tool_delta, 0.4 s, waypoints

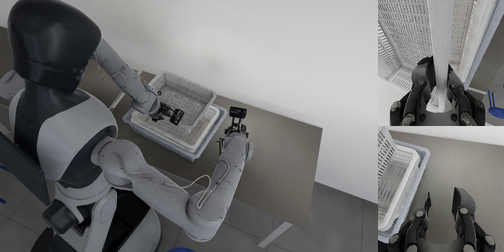R 215 967 660, 16 59 79, 98 0 -20, 39. L -124 982 742, 21 91 36, -47 42 -78, 7. Camera 1215, 0 82 57, 100 0 0

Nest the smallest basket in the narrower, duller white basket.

R500500500500500500499 L501507517490499500493
